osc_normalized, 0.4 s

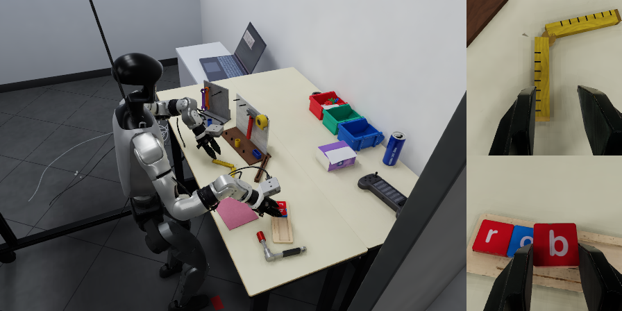R 348 -315 48, 75 -26 -61, -25 -96 10, 31. L 264 25 51, 38 -49 -78, -73 -68 8, 32. Camera -80 -961 913, 30 71 -64, 92 -39 0

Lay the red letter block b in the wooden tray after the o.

[-0.002, -0.050, -0.012, 0.188, 0.247, -0.185, 0.99, 0.002, 0.004, -0.006, 0.015, -0.005, -0.006, 0.23]
